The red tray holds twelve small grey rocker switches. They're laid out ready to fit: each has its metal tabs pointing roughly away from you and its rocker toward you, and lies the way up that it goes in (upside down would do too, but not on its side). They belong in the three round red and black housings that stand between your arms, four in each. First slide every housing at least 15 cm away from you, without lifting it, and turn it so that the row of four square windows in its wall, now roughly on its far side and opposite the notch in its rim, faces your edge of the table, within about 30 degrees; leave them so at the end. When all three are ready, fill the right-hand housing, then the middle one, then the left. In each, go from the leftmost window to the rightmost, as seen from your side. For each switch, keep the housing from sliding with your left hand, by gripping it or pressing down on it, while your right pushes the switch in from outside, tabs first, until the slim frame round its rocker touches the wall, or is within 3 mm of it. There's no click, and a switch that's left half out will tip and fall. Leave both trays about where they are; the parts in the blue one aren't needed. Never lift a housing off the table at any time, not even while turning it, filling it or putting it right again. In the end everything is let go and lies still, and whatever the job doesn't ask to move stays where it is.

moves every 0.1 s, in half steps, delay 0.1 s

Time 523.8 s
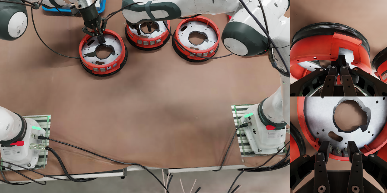C570 R499751426513599499596487524038e574634356 L447761417526586457583502555000e397627357

R496498505 L492568483
R497496507 L492568483
R498496508 L492568483
R499498506 L492568483
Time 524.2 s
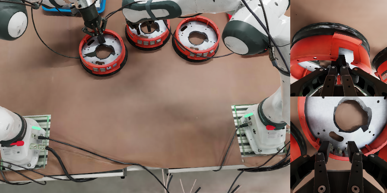C570 R499751426512599499596488524038e574634356 L447761417526586457583502555000e397627357

R501500503 L492568483
L492568483
L492568483
L492568483
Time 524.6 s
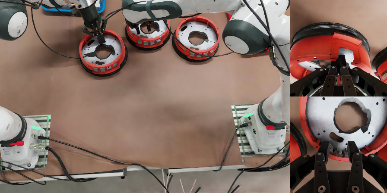C570 R498751427513599500596487524038e574634357 L447761417526586457583502555000e397627357

L492568483
R502478501500500504500 L492568483
R500456500500500509500 L492568483
R503432499500500513500 L492568483
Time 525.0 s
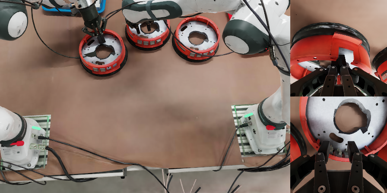C570 R498748428511599501597489524038e576632356 L447761417526586457583502555000e397627357

R505418494499500515500 L492568483
R523416489499500517500 L492568483
R538422485497498516500 L492568483
R568446483496496514500 L492568483
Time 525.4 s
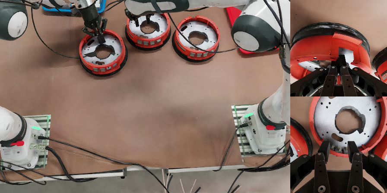C570 R498737430505600503597494522038e581626355 L447761417526586457583502555000e397627357

R589470484493494510500 L492568483
R598488484492494507500 L492568483
R603500487493492506500 L492568483
R603502487494492504500 L492568483
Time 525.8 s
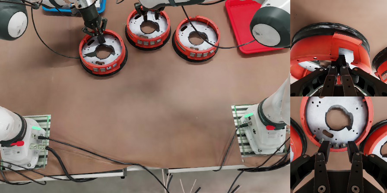C570 R510733431503600502597497524038e589619353 L447761417526586457583502555000e397627357

R601502488494494504500 L492568483
R603502489494494504500 L492568483
R604500491494494504500 L492568483
R601500492494492504500 L492568483
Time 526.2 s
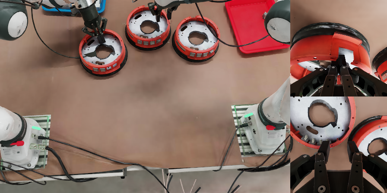C570 R524734431503600500597497526038e596614351 L447761417526586457583502555000e397627357

R603498493496492505500 L492568483
R603498493496492503500 L492568483
R601498492496494503500 L492568483
R603498493496494503500 L492568483
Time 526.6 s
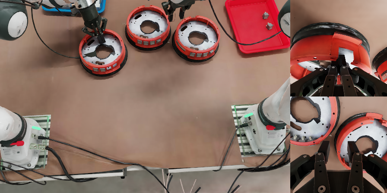C570 R539734432503600498596498528038e603611350 L447761417526586457583502555000e397627357

R604498496496492503500 L492568483
R601498497496492503500 L492568483
R603498497498492504500 L492568483
R604498496498492504500 L492568483
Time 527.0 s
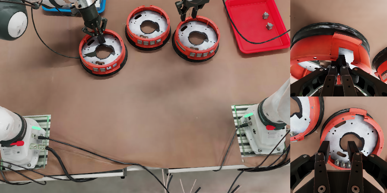C570 R553735434503600497595498530038e609608348 L447761417526586457583502555000e397627357

R600498494498492504500 L492568483
R600498494496494503500 L492568483
R599496496496494503500 L492568483
R597496497498494504500 L492568483
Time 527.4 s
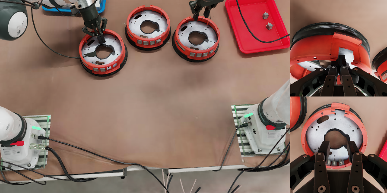C570 R568735435504600496595498531038e615606347 L447761417526586457583502555000e397627357

R598496498498492504500 L492568483
R601498497498492504500 L492568483
R597498495498492504500 L492568483
R597498497498494504500 L492568483
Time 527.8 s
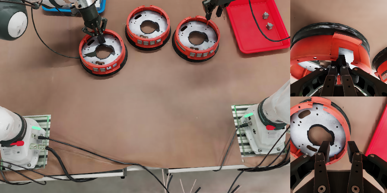C570 R582736436504600495594498534038e620605345 L447761417526586457583502555000e397627357

R597496497498494504500 L492568483
R594496498498494504500 L492568483
R596496499498492504500 L492568483
R597498497498492504500 L492568483
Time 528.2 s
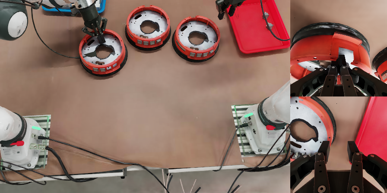C570 R597736437505600494594498535038e624604344 L447761417526586457583502555000e397627357

R592498497498492504500 L492568483
R594498498498494504500 L492568483
R594498498498494504500 L492568483
R592496497498494504500 L492568483
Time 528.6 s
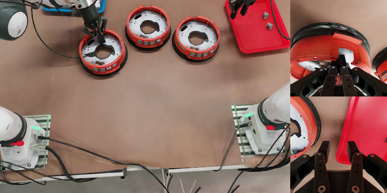C570 R611737439506600492593497537038e627604344 L447761417526586457583502555000e397627357

R594496498498492504500 L492568483
R594496498498492504500 L492568483
R592496497498492504500 L492568483
R592498497498494504500 L492568483
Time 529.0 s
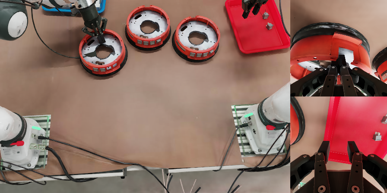C570 R626737440506599492592498539038e629604344 L447761417526586457583502555000e397627357

R593498499498494504500 L492568483
R592500501498494504500 L492568483
R594500502498494504500 L492568483
R596500507497492501500 L492568483
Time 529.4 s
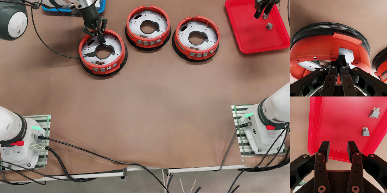C570 R639737439505599491591499541038e631604344 L447761417526586457583502555000e397627357

R596502512497494501500 L492568483
R594508516498494499500 L492568483
R595514518496494498500 L492568483
R580536518496494498500 L492568483
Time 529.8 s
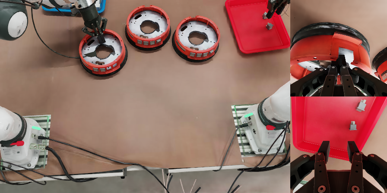C570 R654737439506599490590499544038e632605347 L447761417526586457583502555000e397627357

R564552519 L492568483
R538548518 L492568483
R521552516 L492568483
R510550516 L492568483
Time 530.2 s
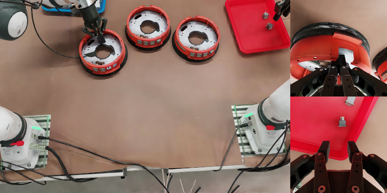C570 R661743440508599489589498545038e630606352 L447761417526586457583502555000e397627357

R506546516 L492568483
R504536515 L492568483
R503532512 L492568483
R502528514 L492568483
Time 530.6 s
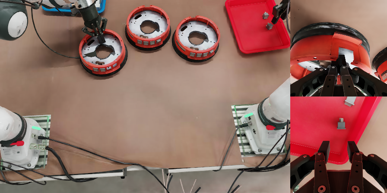C570 R661748440508599489589497545038e628608356 L447761417526586457583502555000e397627357

R502526514502500505500 L492568483
R503526512502500505500 L492568483
R503526512 L492568483
R502528510 L492568483
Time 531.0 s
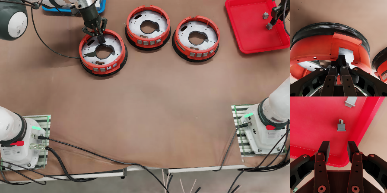C570 R661751440508599489589498545038e627609358 L447761417526586457583502555000e397627357

R502524510 L492568483
R502520510 L492568483
R502514510 L492568483
R502510510502502505500 L492568483
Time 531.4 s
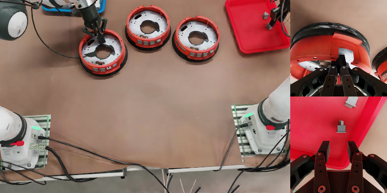C570 R661753440508599489589498546038e627610359 L447761417526586457583502555000e397627357

R502508510502502505500 L492568483
R502506510502502505500 L492568483
R502506510 L492568483
R503504508 L492568483
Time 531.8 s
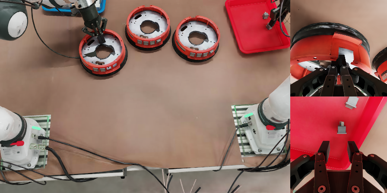C570 R661754441506599489589499545038e626610360 L447761417526586457583502555000e397627357

R504502506 L492568483
R503500504 L492568483
L492568483
L492568483
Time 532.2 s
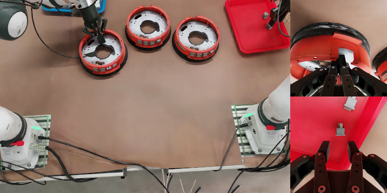C570 R661754442506599490589499545038e626611361 L447761417526586457583502555000e397627357

L492568483
R497498496 L492568483
R496498498 L492568483
R495498497 L492568483
R495498497 L492568483
R495498497 L492568483
R496498498 L492568483
R497498496 L492568483
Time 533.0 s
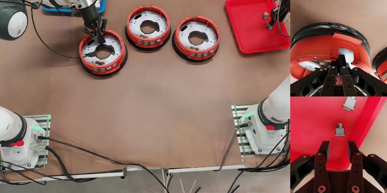C570 R661754442506599490589499545038e626611361 L447761417526586457583502555000e397627357

L492568483
L492568483
L492568483
R497500496 L492568483
R497500496 L492568483
R497500496 L492568483
R500500496e507500499 L492568483
R502502496497500501500e518500500 L492568483
R506502496e531498499 L492568483
R510500498e534498498 L492568483
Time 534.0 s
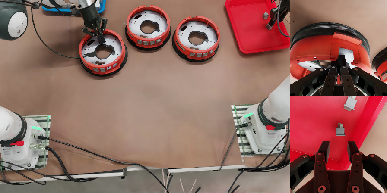C570 R660755442505599489589500545038e627611362 L447761417526586457583502555000e397627357

R517494501e529498496 L492568483
R518486504 L492568483
R514484504 L492568483
R509486504 L492568483
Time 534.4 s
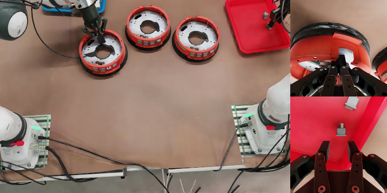C570 R661756441504599489589502545038e629611362 L447761417526586457583502555000e397627357

R510488502 L492568483
R508490502 L492568483
R507494499 L492568483
R505496498 L492568483
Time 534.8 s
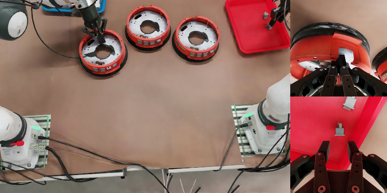C570 R662754442506599489589500545038e630611361 L447761417526586457583502555000e397627357

L492568483
L492568483
L492568483
L492568483
L492568483
L492568483
R500516500 L492568483
R500530500 L492568483
R500544500 L492568483
R502554501 L492568483
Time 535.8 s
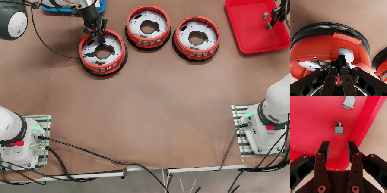C570 R662755441506599488589500545038e630611362 L447761417526586457583502555000e397627357

R503554504 L492568483
R504554506 L492568483
R503548508 L492568483
R500544509 L492568483
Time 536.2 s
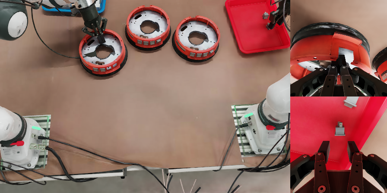C570 R663760440507599487589499546038e630613365 L447761417526586457583502555000e397627357

R499540511 L492568483
R498538510 L492568483
R498536510 L492568483
R499536511 L492568483
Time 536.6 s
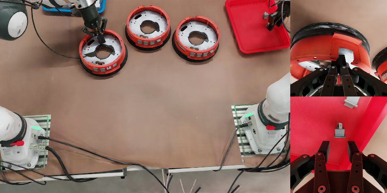C570 R663762440508599486589499545038e629614366 L447761417526586457583502555000e397627357

R499532511 L492568483
R499528511 L492568483
R499526511 L492568483
R499524511 L492568483
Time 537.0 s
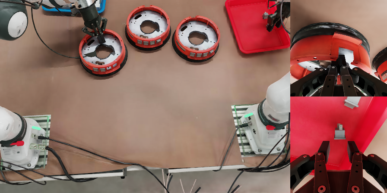C570 R663763441507599487589499545038e629614367 L447761417526586457583502555000e397627357

R500520509 L492568483
R500514504 L492568483
R501506503 L492568483
L492568483
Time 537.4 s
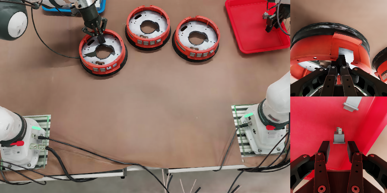C570 R663767441506599488589500545038e629616369 L447761417526586457583502555000e397627357

R498496504 L492568483
R498494504 L492568483
R499496502 L492568483
L492568483
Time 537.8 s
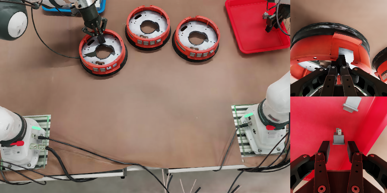C570 R663766442506599489589500545038e629616369 L447761417526586457583502555000e397627357

L492568483
L492568483
L492568483
L492568483
L492568483
L492568483
L492568483
L492568483
L492568483
L492568483
L492568483
L492568483
L492568483
R498498499499500502462 L492568483
R500500500499500502462 L492568483
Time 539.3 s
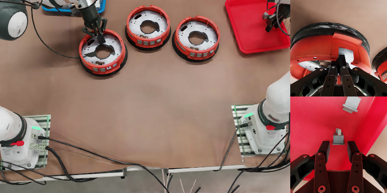C570 R663766442506599488589500545031e629616369 L447761417526586457583502555000e397627357

R502500501500500500463 L492568483
R502500501500500500476 L492568483
R502500501500500500476 L492568483
R502500501500500500476 L492568483
L492568483
L492568483
L492568483
L492568483
L492568483
L492568483
R499486502 L492568483
R499470502 L492568483
R500448500 L492568483
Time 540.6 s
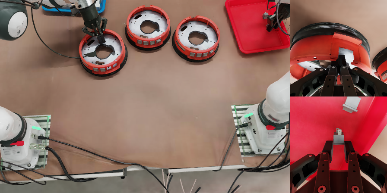C570 R663766442505599488589500545024e629615368 L447761417526586457583502555000e397627357

R501430498 L492568483
R503412495 L492568483
R504400491 L492568483
R484404482 L492568483
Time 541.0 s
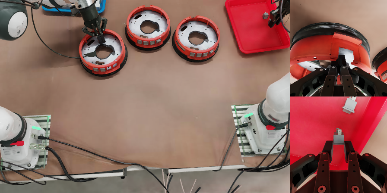C570 R662756443503599488589503545024e630612363 L447761417526586457583502555000e397627357

R466414473501502494490 L492568483
R440442463501502494490 L492568483
R425470452501502494490 L492568483
R420490445501502494490 L492568483
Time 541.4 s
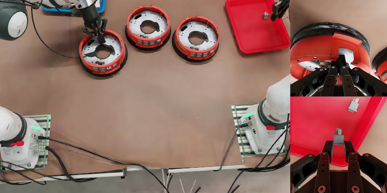C570 R655745441502599489589503545024e631607354 L447761417526586457583502555000e397627357

R417500441501500494490 L492568483
R415500445503500495490 L492568483
R418498448503502493490 L492568483
R418496453505502494490 L492568483
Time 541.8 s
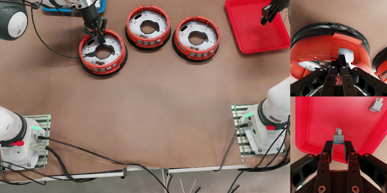C570 R641745434502599487589504545024e631605347 L447761417526586457583502555000e397627357

R418496453507502494490 L492568483
R419498455507502494490 L492568483
R419498455509502495490 L492568483
R419500455509500495490 L492568483
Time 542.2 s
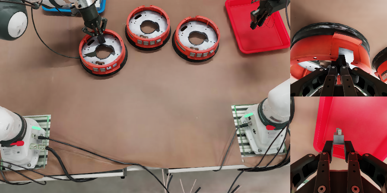C570 R628744428502599487590504544024e631603342 L447761417526586457583502555000e397627357

R420500458509500495490 L492568483
R420500458509500495490 L492568483
R420500458509502495490 L492568483
R421500461509502495490 L492568483
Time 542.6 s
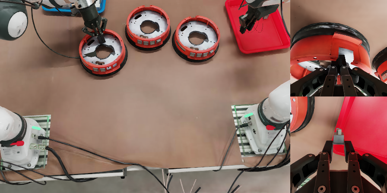C570 R613744421503599487589503545024e630602337 L447761417526586457583502555000e397627357

R419500460511502496490 L492568483
R418500459510502498490 L492568483
R418500459510502498490 L492568483
R416500458509502500490 L492568483
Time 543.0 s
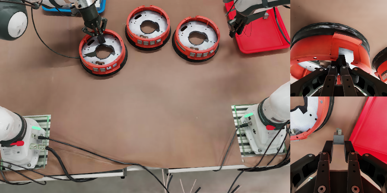C570 R602744416504599489589502545024e629602335 L447761417526586457583502555000e397627357

R413500459509504500490 L492568483
R413500459508504502490 L492568483
R409500457508506502490 L492568483
R408500457507506503490 L492568483
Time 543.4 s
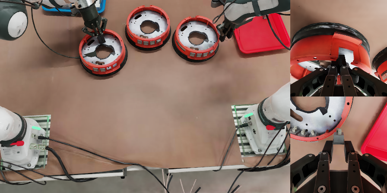C570 R588744410505599491589500546024e628602333 L447761417526586457583502555000e397627357

R409500457507506503490 L492568483
R408500457505506503490 L492568483
R408502457505506503490 L492568483
R409502459505506503490 L492568483
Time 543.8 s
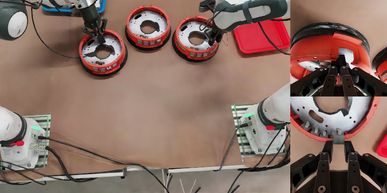C570 R575743404505600492589499546024e626602332 L447761417526586457583502555000e397627357

R407502463505506504490 L492568483
R404502464505506504490 L492568483
R404504468505506504490 L492568483
R402508469505506503490 L492568483
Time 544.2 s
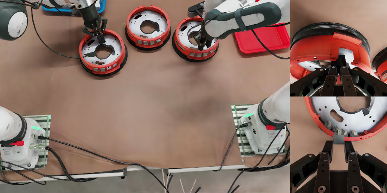C570 R564742398504600493589500545024e624602331 L447761417526586457583502555000e397627357

R398512468504506502490 L492568483
R397516469504506502490 L492568483
R395518469502506501490 L492568483
R395520470502506501490 L492568483
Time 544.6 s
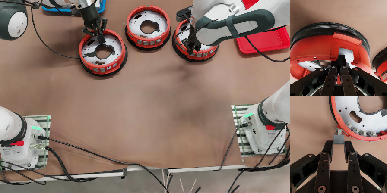C570 R551741392503600495589499545024e621602332 L447761417526586457583502555000e397627357

R396520471502506501490 L492568483
R395518469501506503490 L492568483
R394518468501506503490 L492568483
R396518467501506503490 L492568483
